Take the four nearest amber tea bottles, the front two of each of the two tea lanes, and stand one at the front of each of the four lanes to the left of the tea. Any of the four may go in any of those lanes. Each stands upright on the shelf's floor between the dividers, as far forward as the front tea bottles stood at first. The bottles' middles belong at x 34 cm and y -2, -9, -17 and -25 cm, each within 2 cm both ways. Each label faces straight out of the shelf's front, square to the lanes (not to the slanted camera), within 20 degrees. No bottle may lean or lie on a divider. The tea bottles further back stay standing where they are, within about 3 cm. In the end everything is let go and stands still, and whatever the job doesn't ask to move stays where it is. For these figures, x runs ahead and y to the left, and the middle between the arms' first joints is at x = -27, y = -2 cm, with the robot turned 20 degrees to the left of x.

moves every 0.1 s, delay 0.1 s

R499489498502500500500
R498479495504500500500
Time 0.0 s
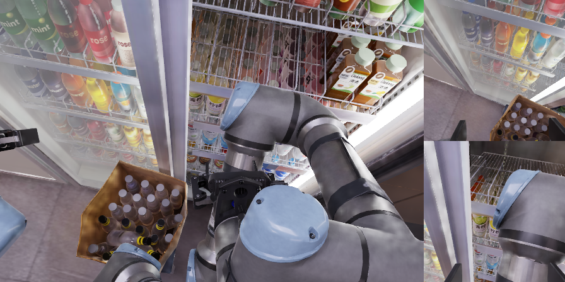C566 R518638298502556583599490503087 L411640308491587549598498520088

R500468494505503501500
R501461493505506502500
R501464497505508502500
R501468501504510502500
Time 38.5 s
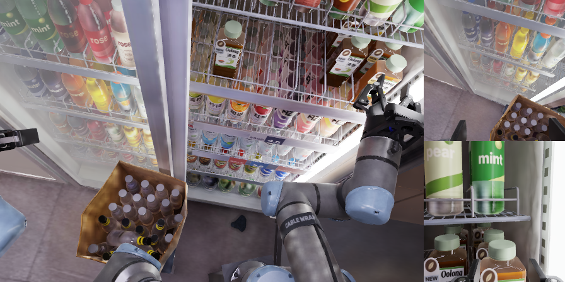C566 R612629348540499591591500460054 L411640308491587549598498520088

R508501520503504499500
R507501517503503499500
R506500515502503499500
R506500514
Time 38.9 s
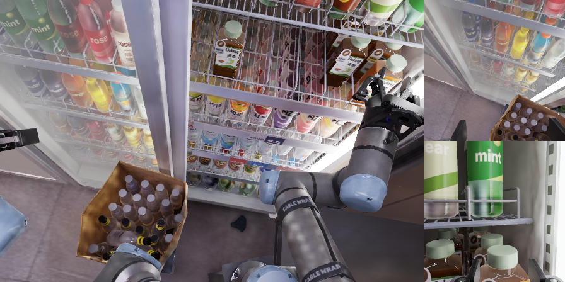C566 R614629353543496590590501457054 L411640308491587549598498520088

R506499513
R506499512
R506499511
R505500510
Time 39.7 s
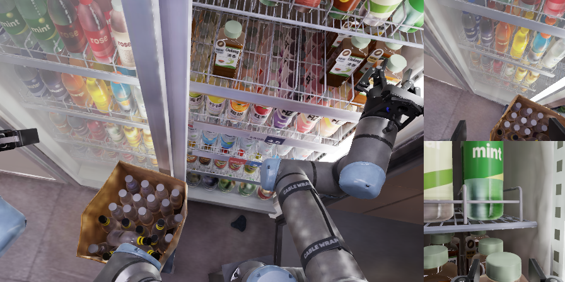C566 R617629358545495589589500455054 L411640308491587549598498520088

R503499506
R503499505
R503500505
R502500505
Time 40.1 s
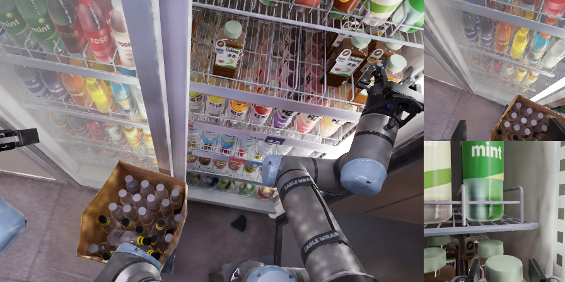C566 R618629360545495589589500455054 L411640308491587549598498520088

R502500504
R502500504
R502500504
R502500504
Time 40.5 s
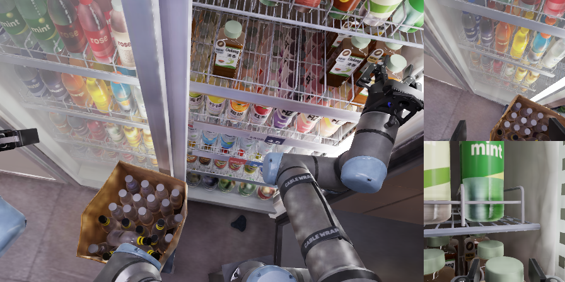C566 R618629361545495589589500455054 L411640308491587549598498520088

R502500504
R502500503
R502500503
R502500503
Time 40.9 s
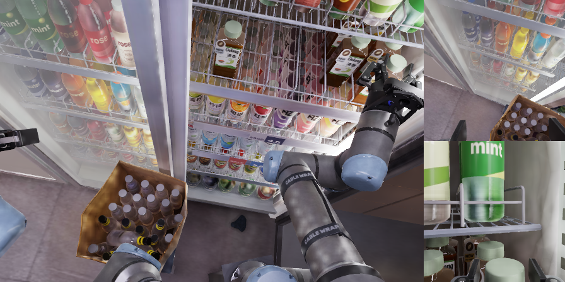C566 R619629362545495589589500455054 L411640308491587549598498520088

R502500503501500500460
R502500503501500500460
R501500502501500500460
hold
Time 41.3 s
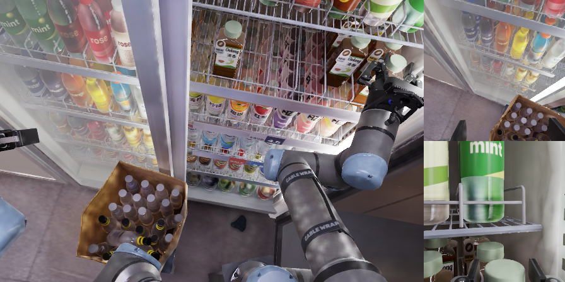C566 R619629363545495589589500455049 L411640308491587549598498520088

R500500500500500500460
R500500500500500500460
R500500500500500500460
R500494498501497500460
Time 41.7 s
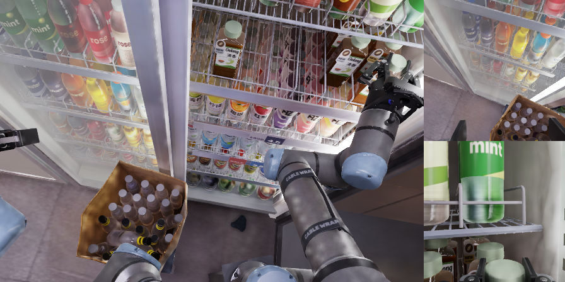C566 R619629363545495589589501455041 L411640308491587549598498520088

R499489496503495499490
R499484492506494499490
R498479489508493499490
R498476487509494499490
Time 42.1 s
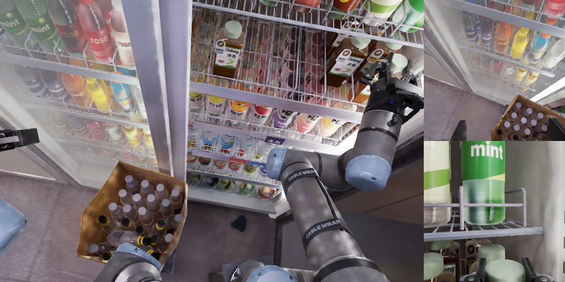C566 R619628363542493591591501458041 L411640308491587549598498520088

R498475487509495499490
R499471489507496499490
R499468490505498499490
R499465491503498499490
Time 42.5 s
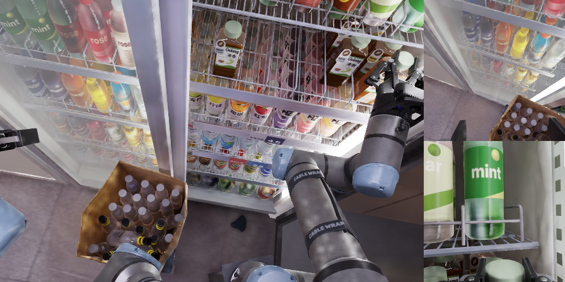C566 R619622360538487592593502462041 L411640308491587549598498520088

R499465491
R499472493
R499480494
R499487496
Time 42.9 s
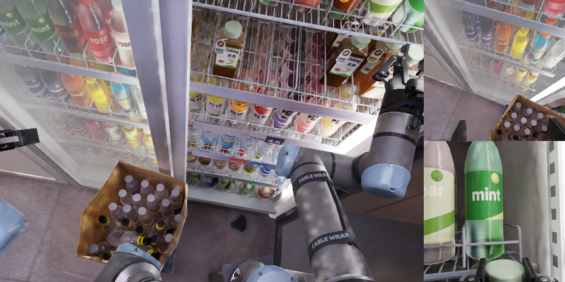C566 R618615358536485592593502463041 L411640308491587549598498520088

R500492497
R500495498
R500496498
R500497498
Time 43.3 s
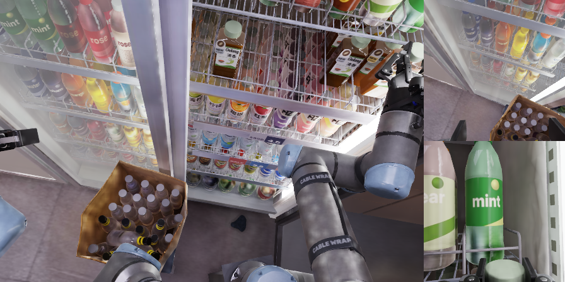C566 R618613358536485592593502464041 L411640308491587549598498520088

R500497498
R494497499
R488497500
R482497501
R478498501
R477498502
R476498502
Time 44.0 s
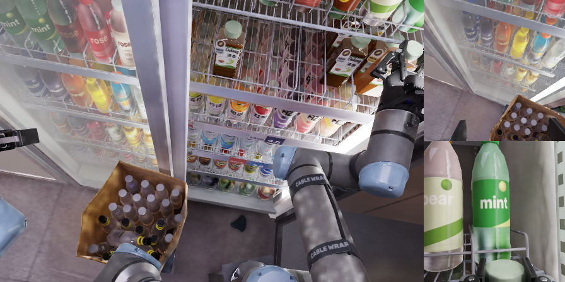C566 R615613359536485592593502464041 L411640308491587549598498520088

R476499502
R476499502
R476499501
R476499501
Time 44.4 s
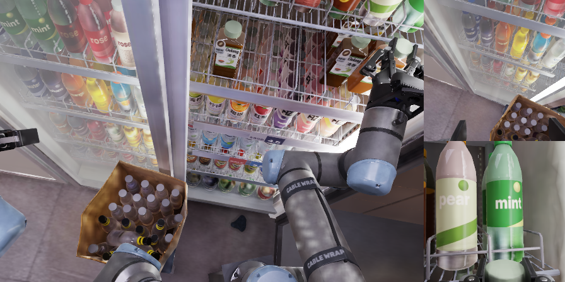C566 R609613360536485592593502464041 L411640308491587549598498520088

R476499501
R476499502
R475499502
R475498502
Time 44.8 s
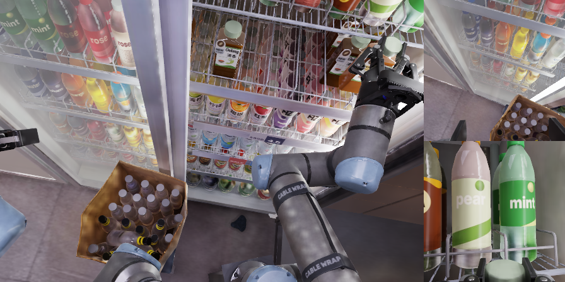C566 R603613360536485592593502464041 L411640308491587549598498520088

R475498502
R476498502
R477499502
R477499501
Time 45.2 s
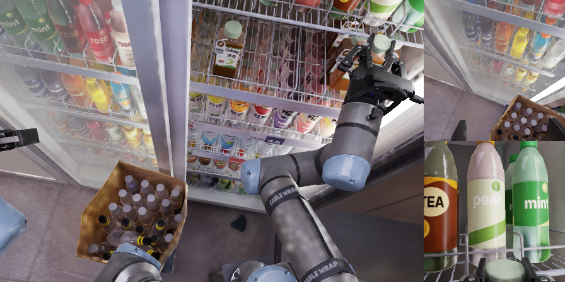C566 R597613361536485592593502464041 L411640308491587549598498520088

R476499501
R476499501
R476499502
R476499502
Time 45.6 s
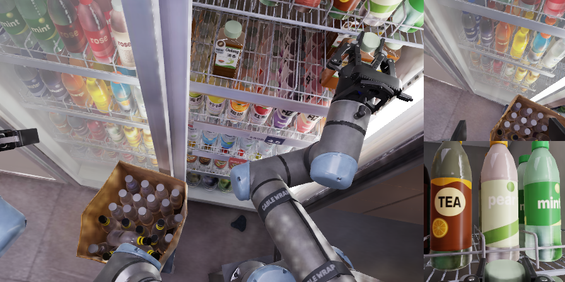C566 R591613362536485592593502464041 L411640308491587549598498520088

R476499502
R476499502
R476498502
R476498502
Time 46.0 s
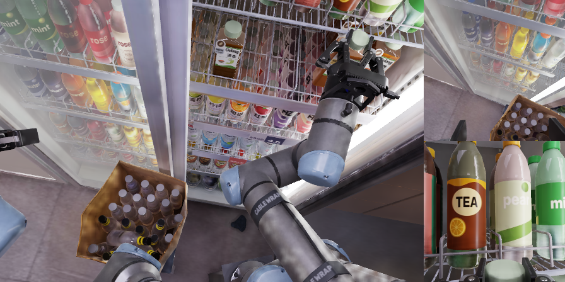C566 R585613363536485592593502464041 L411640308491587549598498520088

R476498503
R476499503
R476499503
R476500503
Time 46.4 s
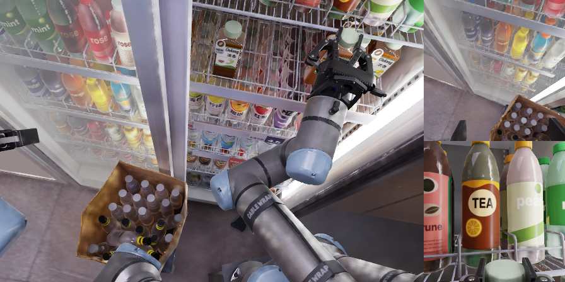C566 R580613364536485592593502464041 L411640308491587549598498520088

R475499503
R476499503
R476499504
R476500504
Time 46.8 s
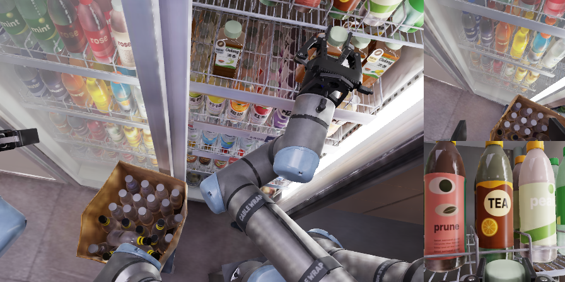C566 R574613365536485592593502464041 L411640308491587549598498520088

R476500504
R475500503
R475500503
R475499503
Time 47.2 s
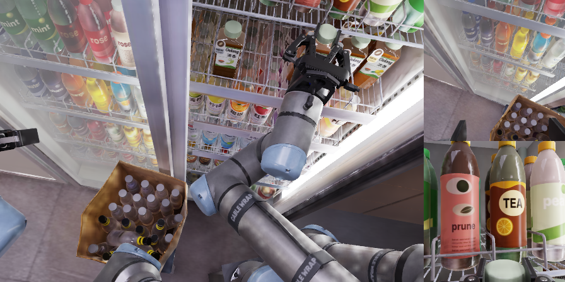C566 R568613366536485592593502464041 L411640308491587549598498520088

R475499503
R476499504
R476500504
R476500504
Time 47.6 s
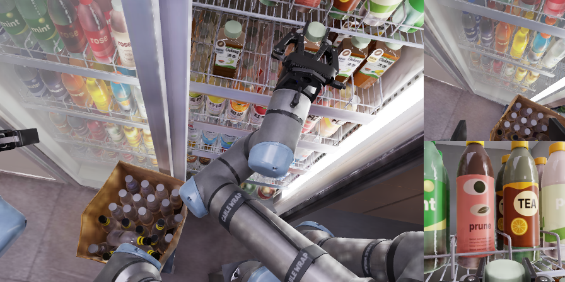C566 R562612366536485592593502464041 L411640308491587549598498520088

R476500504
R475500503
R475500503
R475499503
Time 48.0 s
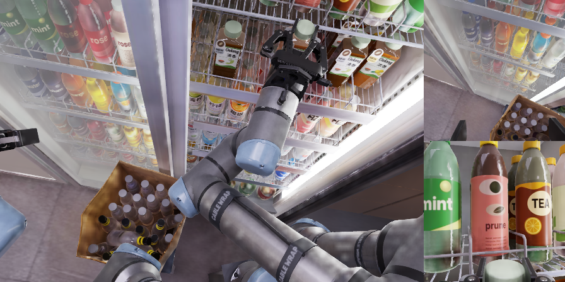C566 R556613368536485592593502464041 L411640308491587549598498520088

R475499503
R476499504
R476500504
R476500504
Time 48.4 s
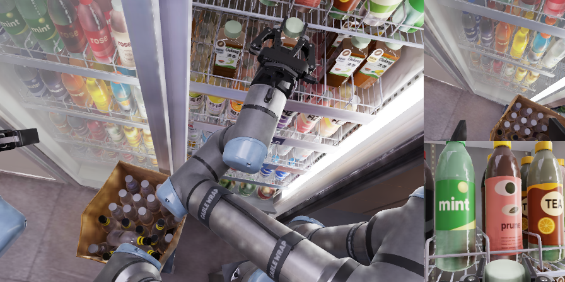C566 R550612368536485592593502464041 L411640308491587549598498520088

R476500504
R476500504
R478504505
R481507507
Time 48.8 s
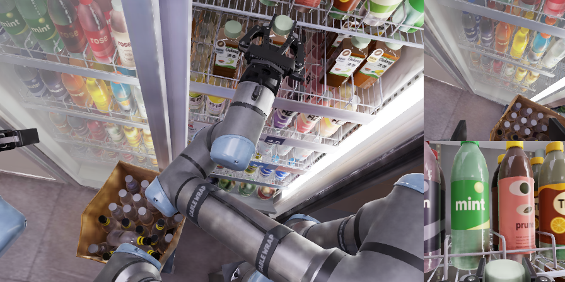C566 R545613369536485592593502464041 L411640308491587549598498520088

R486512509
R492515510
R496513508
R498514507
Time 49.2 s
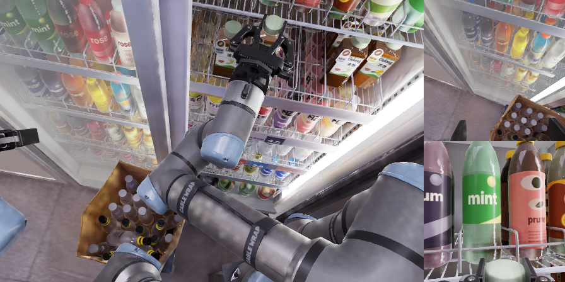C566 R541615371536485592593502464041 L411640308491587549598498520088

R500515505
R500516504
R501516503
R501513503
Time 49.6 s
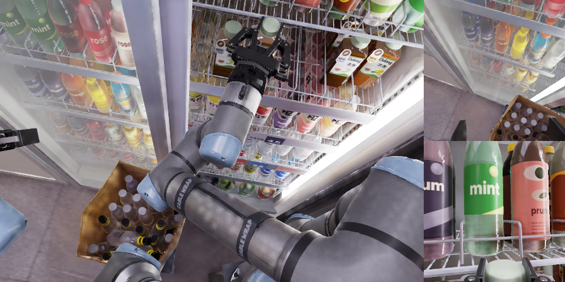C566 R541618373536485592593502464041 L411640308491587549598498520088

R501512503499500501490
R501511503498500501490
R501511503
R501511503497500500490
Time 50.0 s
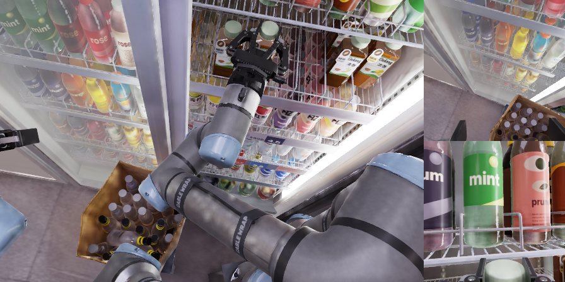C566 R541621374536485592593503464041 L411640308491587549598498520088

R501511503497500500490
R501510503497500500490
R501509503497500500490
R501507502
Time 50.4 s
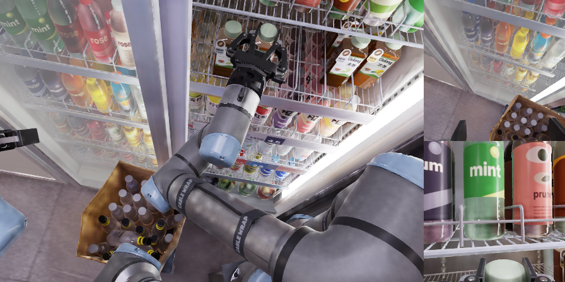C566 R541624374536487592593502464041 L411640308491587549598498520088

R501507502
R501506501498501501490
R501505501
R501506502
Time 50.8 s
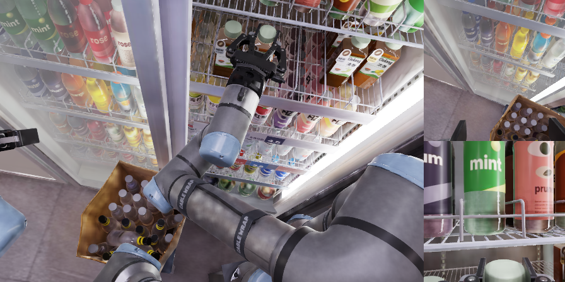C566 R541625375537489592593502463041 L411640308491587549598498520088

R501505502498500500490
R500505502
R501505502498500500490
R501504501
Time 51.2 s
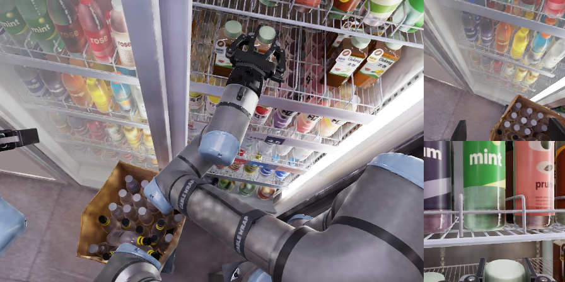C566 R541627375537491592593501463041 L411640308491587549598498520088

R501504501498500501490
R501503501
R501503501
R502503500498500501490
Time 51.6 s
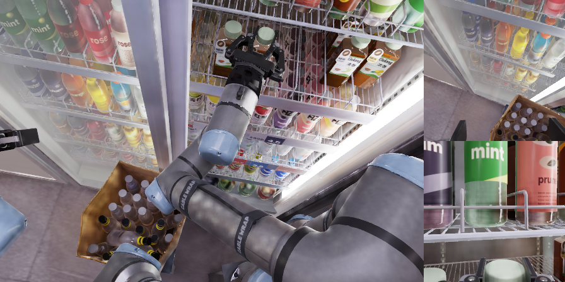C566 R541628376537492593593501463041 L411640308491587549598498520088

R502503500
R502503500
R502502500
hold
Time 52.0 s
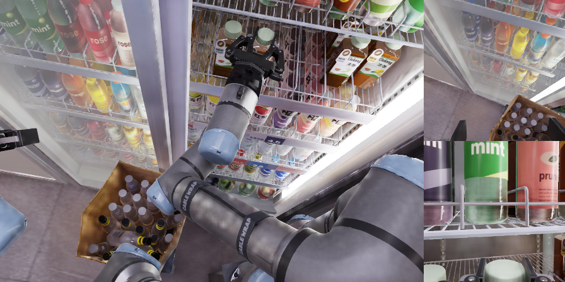C566 R541629376537494593593501463041 L411640308491587549598498520088

hold
hold
hold
R501500499500500500514
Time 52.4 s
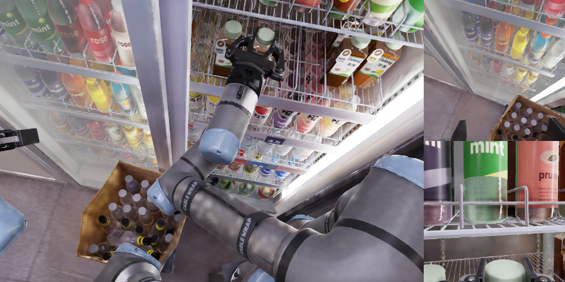C566 R541629376537494593593501463041 L411640308491587549598498520088

R501499499500500500514
R499499494500499500514
R497498488500498499514
R495498483501497499514
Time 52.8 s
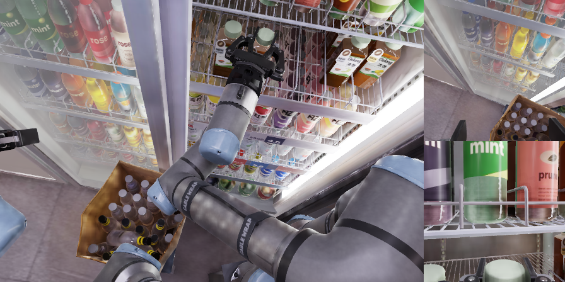C566 R541629376537494593593501463048 L411640308491587549598498520088

R494498479501496499500
R494498477502495500500
R494498477502495500500
R499498478502495500500
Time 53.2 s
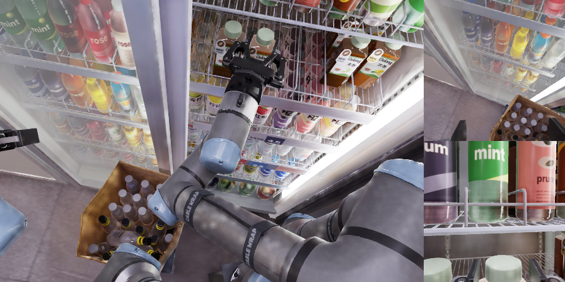C566 R539629372534493594594500466054 L411640308491587549598498520088

R504498479501496500500
R512499483501496500500
R517499487
R521499491
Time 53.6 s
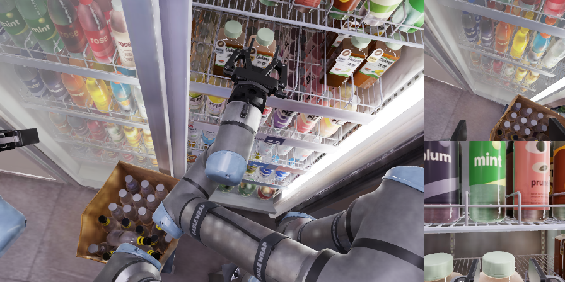C566 R540628367530492595595501470054 L411640308491587549598498520088

R523499494
R525499495
R525500495500498500500
R526500495
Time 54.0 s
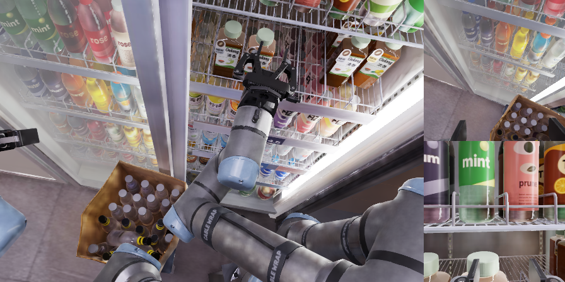C566 R545628365529491595596501471054 L411640308491587549598498520088

R525500495
R525500496
R525500496
R525500496500499500500
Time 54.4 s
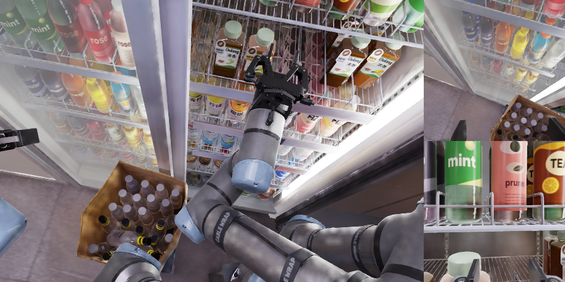C566 R550628364528491596596500472054 L411640308491587549598498520088

R525500496
R525500496500498500500
R526500495
R526500495
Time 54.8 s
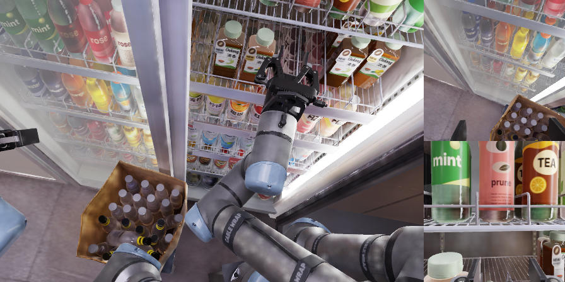C566 R556628363527491596596500473054 L411640308491587549598498520088

R525500495
R525500496500498500500
R525500496
R525500496
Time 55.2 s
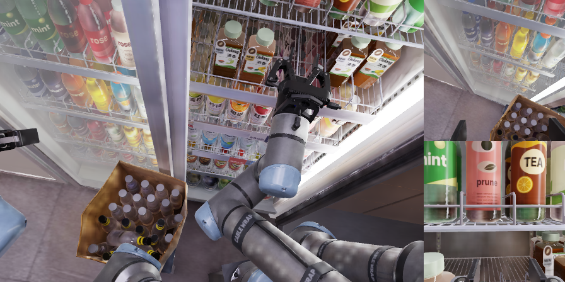C566 R562628363525491596597500474054 L411640308491587549598498520088

R525500496
R525500496499499501500
R525500496
R526500496499498501500
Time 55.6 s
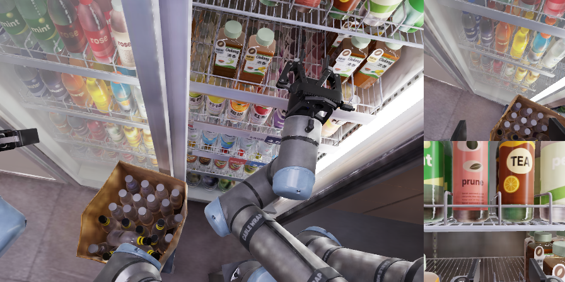C566 R568628362524492597597500476054 L411640308491587549598498520088

R525500496
R525500496
R525501496499499501500
R525501497498499501500
